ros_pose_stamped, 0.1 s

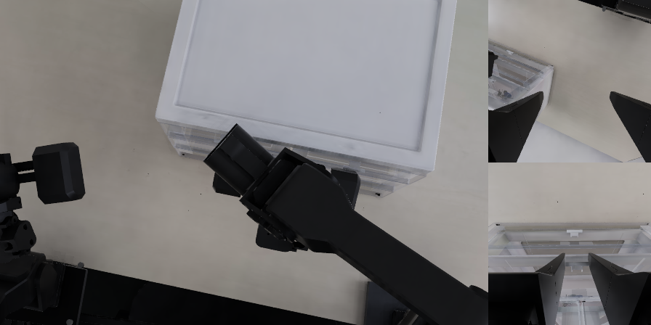R 210 -58 110, 37 -1 -93, 6 100 2, 26. L 142 242 223, 27 -23 -93, -21 94 -29, 86. Camera 68 -18 869, 19 3 -98, 14 -99 0
right_pose: {position: {x: 0.2099, y: -0.0582, z: 0.1101}, orientation: {x: 0.033, y: 0.981, z: 0.001, w: 0.190}}
right_gripper: {position: 0.0263}
left_pose: {position: {x: 0.1424, y: 0.2417, z: 0.2227}, orientation: {x: -0.123, y: 0.976, z: -0.132, w: 0.123}}
left_gripper: {position: 0.0860}

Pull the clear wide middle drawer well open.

right_pose: {position: {x: 0.2051, y: -0.0577, z: 0.1101}, orientation: {x: 0.033, y: 0.982, z: 0.002, w: 0.187}}
right_gripper: {position: 0.0198}
left_pose: {position: {x: 0.1424, y: 0.2416, z: 0.2226}, orientation: {x: -0.123, y: 0.976, z: -0.131, w: 0.123}}
